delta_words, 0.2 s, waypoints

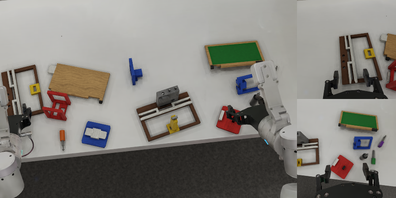R 234 925 370, -16 74 65, 96 -5 28, 69. L -351 1011 388, -22 58 79, 97 5 23, 53. Camera 1060, 0 92 39, 100 0 0

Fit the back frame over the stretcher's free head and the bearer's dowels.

R right 0 tipaway 0 L left 4 down 5 away 8 tipaway 1 ccw 1 tipright 1 open 1
